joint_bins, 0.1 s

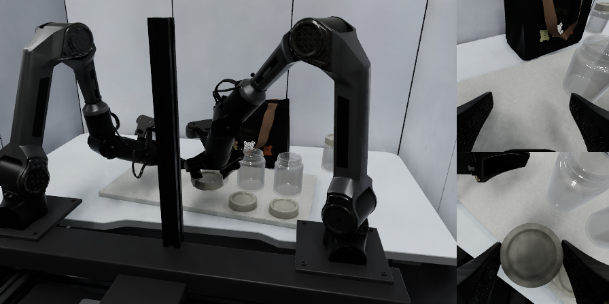R joints 61 100 -47 -42 21 56, 230 -12 87, 42 31 -85, 61 -79 1, 72. L joints -21 113 -28 14 -54 -1, 353 120 75, 74 -51 -44, -57 -82 1, 99. Camera -576 -188 487, 92 14 -38, 16 -99 1

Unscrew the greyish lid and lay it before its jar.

126 136 126 114 123 141 152 132 131 124 125 128 129 255
